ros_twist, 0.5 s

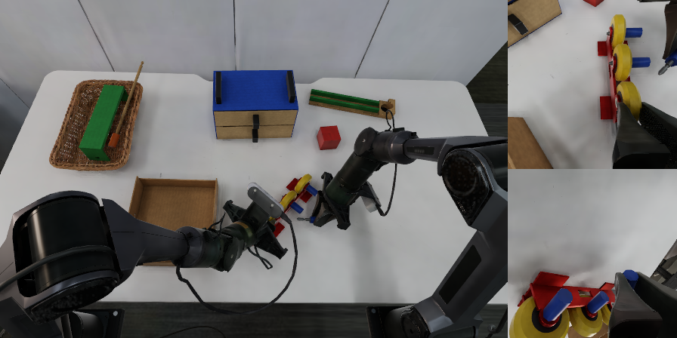R 231 -173 53, -37 37 -85, -92 0 40, 15. L 224 -48 62, 48 -46 -75, -68 -73 1, 18. Camera 0 10 733, 47 -4 -88, -2 -100 3

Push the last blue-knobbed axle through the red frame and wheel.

right_twist: {linear: {x: -0.071, y: 0.082, z: -0.020}, angular: {x: -0.03, y: 0.44, z: -1.06}}
right_gripper: {position: 0.000}
left_twist: {linear: {x: 0.000, y: 0.000, z: 0.000}, angular: {x: 0.00, y: 0.00, z: 0.00}}
left_gripper: {position: 0.000}
